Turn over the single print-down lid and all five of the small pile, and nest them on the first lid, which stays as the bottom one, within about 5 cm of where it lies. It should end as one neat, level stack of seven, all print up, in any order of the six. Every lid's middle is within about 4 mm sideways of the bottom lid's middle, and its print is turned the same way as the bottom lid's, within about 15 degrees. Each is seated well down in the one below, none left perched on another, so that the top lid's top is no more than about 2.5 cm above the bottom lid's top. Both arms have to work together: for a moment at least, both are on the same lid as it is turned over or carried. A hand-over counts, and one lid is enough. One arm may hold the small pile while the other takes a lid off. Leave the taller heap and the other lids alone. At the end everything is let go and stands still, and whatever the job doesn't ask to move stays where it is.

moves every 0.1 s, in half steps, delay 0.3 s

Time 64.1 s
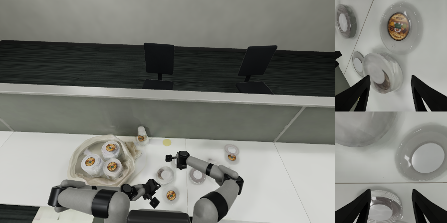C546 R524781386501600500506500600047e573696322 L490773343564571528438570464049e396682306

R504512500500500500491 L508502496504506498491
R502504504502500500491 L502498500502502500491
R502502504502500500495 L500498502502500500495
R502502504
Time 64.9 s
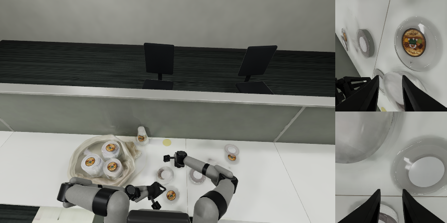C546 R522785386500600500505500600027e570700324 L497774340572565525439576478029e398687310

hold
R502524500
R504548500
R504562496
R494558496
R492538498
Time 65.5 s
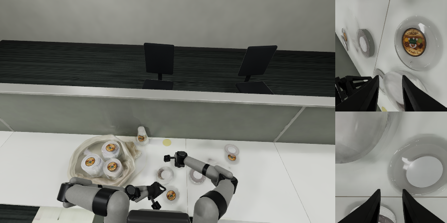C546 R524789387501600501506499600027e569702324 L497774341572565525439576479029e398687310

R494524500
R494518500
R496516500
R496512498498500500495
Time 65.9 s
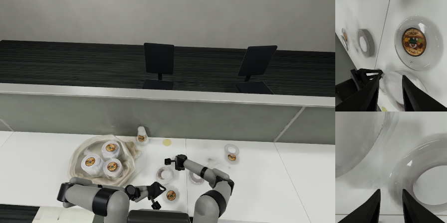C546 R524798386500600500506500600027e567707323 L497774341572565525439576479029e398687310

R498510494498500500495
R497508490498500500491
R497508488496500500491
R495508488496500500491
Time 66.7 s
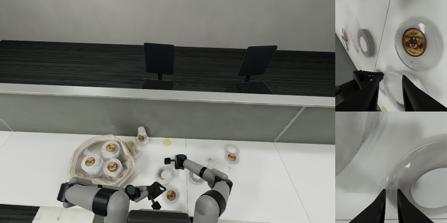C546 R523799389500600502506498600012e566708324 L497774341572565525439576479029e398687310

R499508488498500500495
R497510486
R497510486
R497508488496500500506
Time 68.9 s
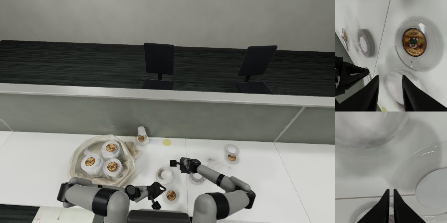C546 R529785374472595516506485599005e588697304 L497774341572565525439576479029e398687310

R571488408521502543500
R571486412523504543500
R573488412522504541500
R556494427516502533500
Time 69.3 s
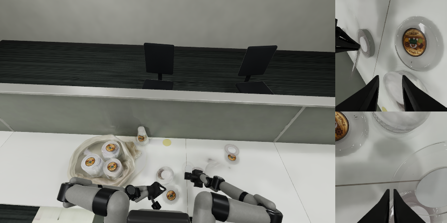C546 R539782359446579529512473595005e598687286 L497774341572565525439576479029e398687310

R539498444511502523500
R515496475507502514500
R504498492
hold
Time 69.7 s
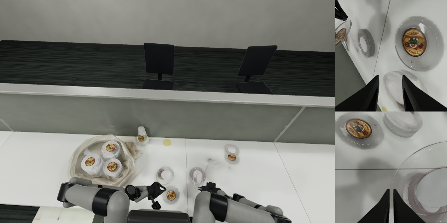C546 R552779343427555541523463590005e600682280 L497774341572565525439576479029e398687310

R502496504
R502496506
R502496506
hold
R483494513506504498500 L495488510488492493500
R465488524512508497500 L487478519475484483500
R442480531520508497500 L478466531465474476500
R434480538522510497500 L472464536458470472500
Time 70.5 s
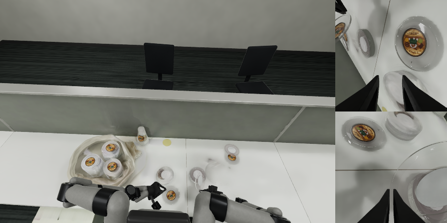C546 R552779342427553544525461589004e600684279 L497774340573564524441577475029e398687310

R426476542524512499500 L470462538454468471500
R426476542524514499500 L468464540454468471500
R426476540524512497500 L468464538456468471500
R424476541524512497500 L468464538454468473500
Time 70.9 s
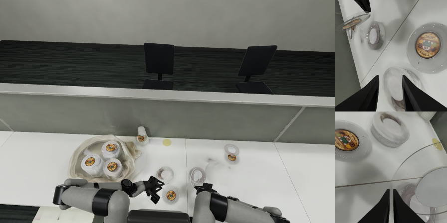C546 R541776349433548557531448580004e599686280 L494765347581555522464575444029e396684307

R424474543526512498500 L468464538454468473500
R424474541524512499500 L468464538456468473500
R424478537522512499500 L468466536454468471500
R426482530522514501500 L470464538454470471500
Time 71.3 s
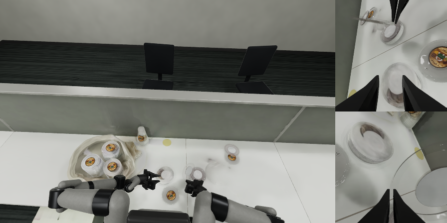C546 R528771358441539571536434566004e598695281 L489756355586543526496557418029e393682304

R425488524520514501500 L472464540456470471500
R424482531520514501500 L476464539456470471500
R424474537522514501500 L494474538454470471500
R428474542524514501500 L510478537456470469500
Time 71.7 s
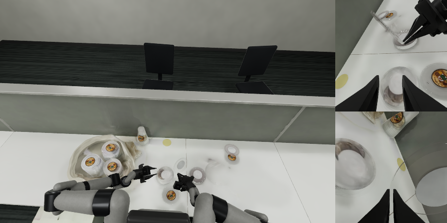C546 R515768366450528582539423550004e594712280 L483749363588534533525526407029e392679301

R444486531518512499500e433592482 L528494528465476476500
R457488523512510499500e440576473 L541506520473484482500
R479496509504506502500 L529504512487492489500
R490498503 L510500505496498494500
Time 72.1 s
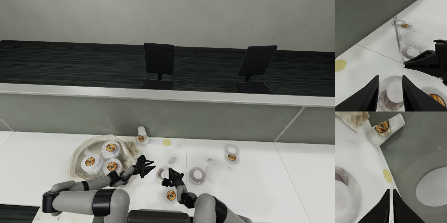C546 R502762373457514589541415533004e584729279 L483745370586528542546491412029e392680301

L496500504
L496500504
L494500504
L496500504
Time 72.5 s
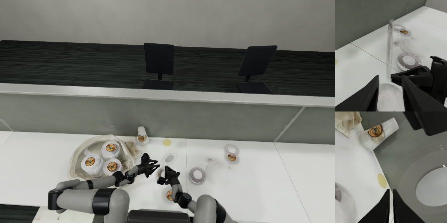C546 R499761375460511591543415530004e579736276 L488745371587526543548484414029e393683304

L496500504
L496502502
hold
hold
hold
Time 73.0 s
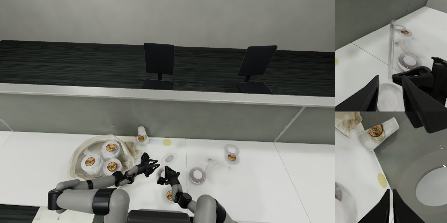C546 R499762375459511591543415530004e579736276 L488745372586526543548483414029e393683304

hold
L516502507
L533504514
Re486518475 L545508517500500500495
Re482522467 L549510515500500500495
R494496494 L537512514500500500491
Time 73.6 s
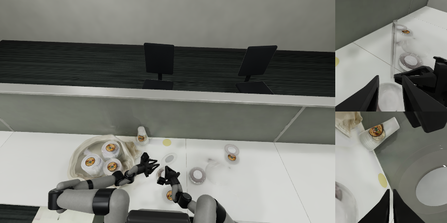C546 R499762374459512591543415530004e579737276 L488746373586526544549484414029e393684305

R494494496 L529508508500502500493
R502496502 L514506503500502502491
R502496502e489514481 L506502502500500502491
Re489512481 L502502500500500502493
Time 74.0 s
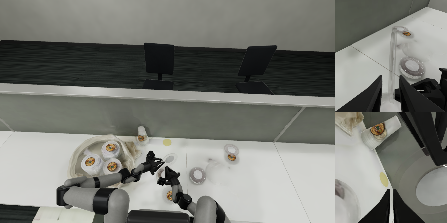C546 R499763374460513591542415531004e577739273 L496748376586526544549484414018e396689310

L504500500500500500495
L504500498500502500495
L504500498500502500495
L504500500500500500495
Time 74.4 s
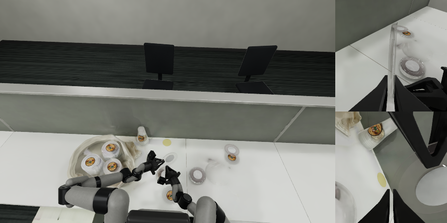C546 R499762375460511591543415530004e576740271 L497748377586526544549484414006e397690310

L502498500500500500495
R500500500500500500514 L502498498500500500506
R498500500500500500512
R509496481500500500507
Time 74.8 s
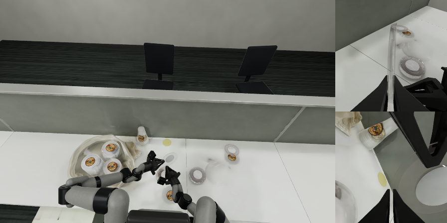C546 R500762375460512591542414530004e576740271 L497748377586527544549484414005e397690310

R518494461e511492455
R535502446492500496500e529474446 L495504510504504502500
R543512439486500493500 L489510521508506506500
R555520455471500486500 L490522503525516519500
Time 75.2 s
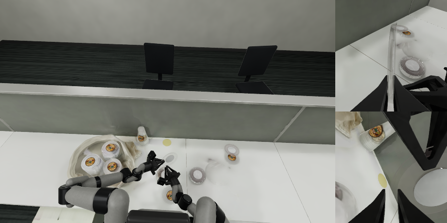C546 R500760371459510591543415529015e578738269 L497748377586527544549483414006e397690311

R568530472461500478500 L498532470538526528500
R584520497456498469500 L505534452542530532500
R593514515456498467500 L503538448544532533500
R589514515452498467506 L503536450548532533500
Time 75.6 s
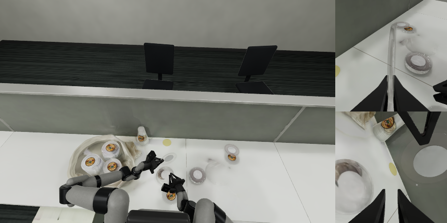C546 R508766359459533585538421549015e588723269 L496752376587530539540503409006e397691311

R587520507448498469506 L503536450548530533500
R586522503448498469506 L505536448546530533500
R589522507450500469500 L505534450546532533500
R586524505448500471500e494444532 L507530449546534533500
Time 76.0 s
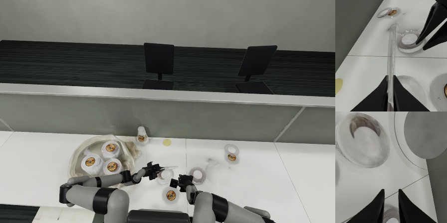C546 R524771360467569565521438576020e598699282 L497760365587540531514541410006e398690312

R588526505446500471500e490454539 L507532449546532533500
R583514513450500471500 L507532448548532531500e502504498
R579510519454500471500 L509532447548532531500e502506498
R565514510463500476505 L507536444544532533500
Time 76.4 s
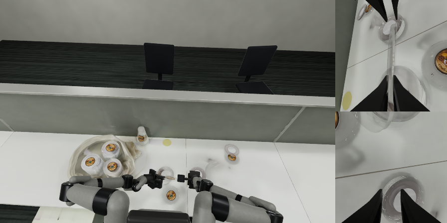C546 R541778357483594530509471595023e598689287 L498767354581552526480567428006e399689312

R549508509471500482505 L504540440542532536500
R524504505485500491500 L508524461538526526500
R510498507 L507514476529520518500
R506498506 L501510486515510511500
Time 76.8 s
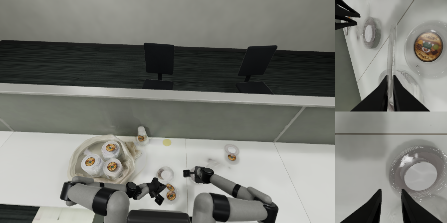C546 R553781359499600501505499600027e596687293 L499775342574562527450577461006e400689313

R508498506 L500504496504502504500
R508498506
R506498506
R504498504
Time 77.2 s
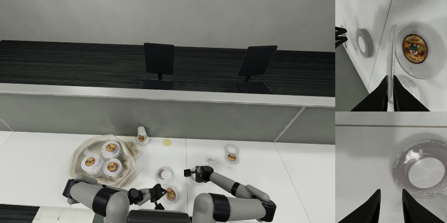C546 R554781359500600498505502600027e595687295 L500777339571564529441577475006e402689314

R504500502
R504500500
hold
R504524502 L498512502
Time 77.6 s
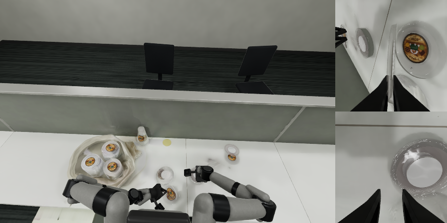C546 R554781359500600500505500600027e595688295 L500777339571564529441577475006e402690314

R506548502 L498522504
R502560498498500502496 L496524504
R494560496 L498516500
R496544498 L498506502500502500514
R494528500 L496506500498500500508
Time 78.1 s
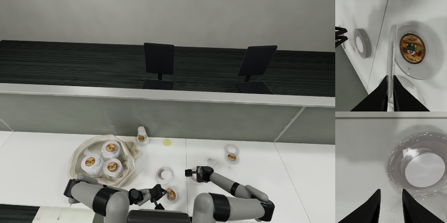C546 R557788359501600499507501600026e594691296 L499780339571565528440576475006e402691315

R494518502 L486518497500500500514
R494518504 L478530493500500500508
R496512502502500500495 L471546490498500502509
R496508498500500500495 L471550488496500504505
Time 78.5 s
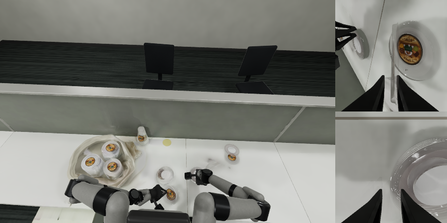C546 R556794359501600499507501600023e593695297 L499781339571564529440576476018e403692315

R496506496498500502491 L473550486496500506500
R496506494498500502492 L475546485496500506500e495522488
R496506492498500500493 L463534480489500521495e489498489
R498506492498498500495 L448526475482500535495
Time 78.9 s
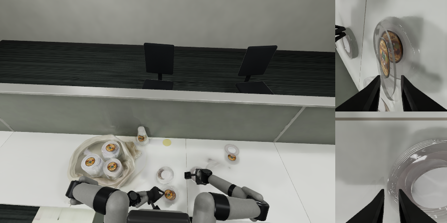C546 R556795361501600501507499600015e593696297 L493790339568567529438574475026e402694314

R496506492498498502495 L451516489481500547491
R498506492 L461520490479500555491
R498504494 L484510493488500533491
R498504494 L502498498496500506493
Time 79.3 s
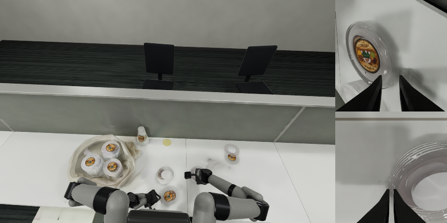C546 R556795361501600501506499600004e593697297 L485796334551583521423555469019e402694314

R498504494 L498502496498498500494
R498504494498500500506 L496502496498498500495
R498504496 L496502496
R500502496 L498502496
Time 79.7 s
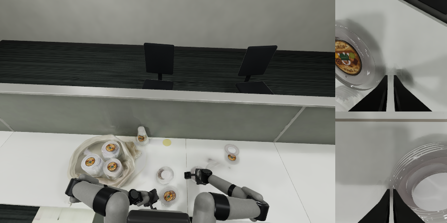C546 R556795361500600501506499600004e593697297 L484797334539591516415542468003e403691316

R500502496 L498502496
R500502496
R500502496
R500502496
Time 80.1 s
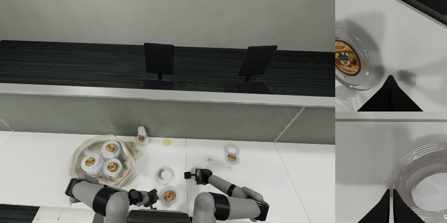C546 R556795361500600501506499600004e593697297 L484797334539591516416542467000e403691316

R500502496
R500502496 L500504500
R500502496 L500506500
R500502496 L500508502
R500502496 L498508502
R500502496 L498506502
R500502496 L502504502
R500502496 L502506502
R500502496 L502506502
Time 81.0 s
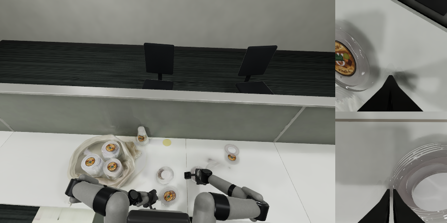C546 R556795361500600501506499600004e593697297 L483799333539591516416542466000e403691316

R500502496 L502506504
R500502496 L500506504
R500502496 L502506502
R500502496 L500500500
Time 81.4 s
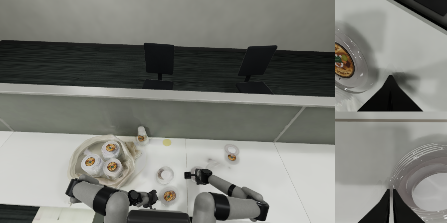C546 R556795361500600501506499600004e593697297 L483800333538591516416541466000e403692316

R500502496
R500502496
R500502496
R500494496 L502492504
R500484496 L502484502
R498470498 L512488491496500506500
R500460502 L517496485495500514500
R502454508504500502500 L523504477493500516500
R502456508506500504500 L530500472493502514500
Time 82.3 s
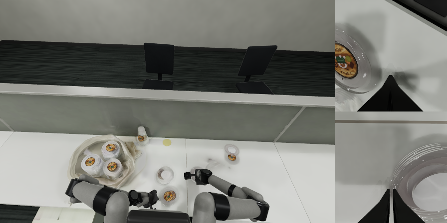C546 R555794359500600499506501600004e593695296 L484798333538591516415541466000e404692316

R502464502508502508500 L523502487495502510500
R500466504511500511500 L518504497
R502470500511500513500 L517502509
R502478492511500515500 L517502513
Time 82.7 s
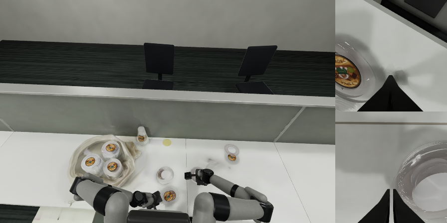C546 R555788357496600500506500600004e595691294 L488799329528595512412531465000e406694319

R499482490513500519500 L523498515
R501482490513502519500 L523498513
R503484490513502519500 L519498515
R499484490515500521500 L519498515
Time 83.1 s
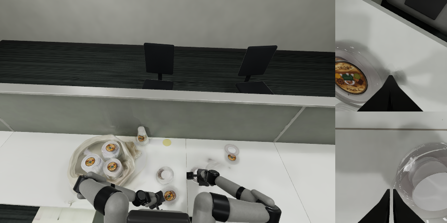C546 R554785356484598508506493600004e597685289 L492798331528595511411530465000e409696321

R499486488515500523500 L515500511
R503488486515502523500 L508502506
R505490486515502523500 L502504502
R509492487513502523500 L498504502
